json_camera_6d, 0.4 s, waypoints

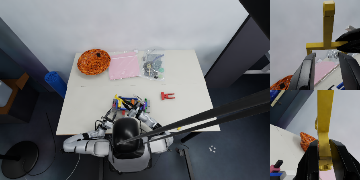R -73 82 941, -81 -59 2, 56 -77 -31, 13. L -134 130 905, 51 -86 8, 82 51 26, 26. Camera 1046, -2 -49 -87
{"right": {"position": [-0.073, 0.082, 0.941], "rotation": [-0.193, 0.237, -0.952, 0.556, -0.773, -0.305], "gripper": 0.013}, "left": {"position": [-0.134, 0.130, 0.905], "rotation": [0.260, 0.066, -0.963, 0.820, 0.512, 0.257], "gripper": 0.026}}

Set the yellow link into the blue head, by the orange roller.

{"right": {"position": [-0.074, 0.083, 0.940], "rotation": [-0.188, 0.235, -0.954, 0.557, -0.774, -0.301], "gripper": 0.000}, "left": {"position": [-0.120, 0.116, 0.907], "rotation": [0.243, 0.057, -0.968, 0.823, 0.515, 0.237], "gripper": 0.027}}
